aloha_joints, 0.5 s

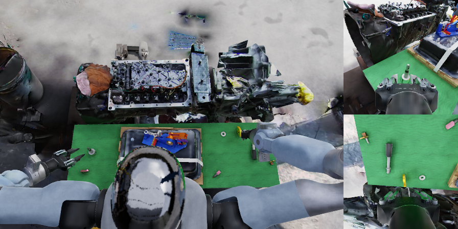R joints -84 -36 13 125 -59 7 -16, 381 -366 587, 42 2 -91, -14 99 -4, 20. L joints 49 22 54 -113 -67 -38 17, 244 377 563, 59 -52 -62, -62 -78 8, 38. Camera -28 -38 1726, 38 1 -92, 6 -100 1
[0.852, 0.384, 0.938, -1.965, -1.167, -0.659, 0.290, 0.37, -1.465, -0.625, 0.231, 2.188, -1.031, 0.126, -0.287, 0.19]

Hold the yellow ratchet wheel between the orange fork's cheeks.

[0.820, 0.298, 0.982, -1.960, -1.004, -0.623, 0.135, 0.37, -1.465, -0.569, 0.124, 2.133, -1.260, 0.017, -0.137, 0.19]
